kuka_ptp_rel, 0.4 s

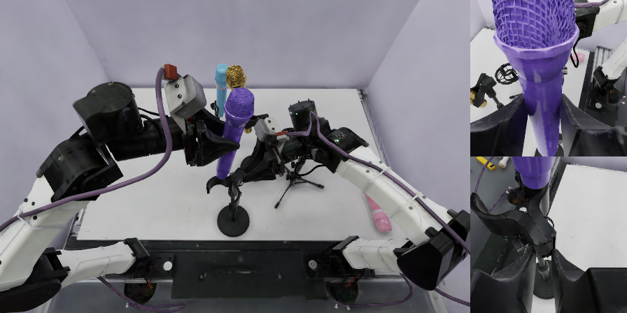R joints 33 76 71 -35 -71 -36, 169 -13 306, -30 93 -21, 95 30 -4, 19. L joints -48 65 93 -34 26 0, 160 21 478, 28 -95 -11, -96 -28 3, 34. Camera -112 11 858, 52 0 -86, 0 -100 0

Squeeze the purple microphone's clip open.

R: PTP_REL {A1 0.02, A2 0.02, A3 -0.04, A4 0.07, A5 0.01, A6 -0.03}
R: GRIP(0.0)
L: PTP_REL {A1 0.24, A2 -0.11, A3 1.93, A4 1.45, A5 0.35, A6 -0.06}
L: GRIP(0.0)
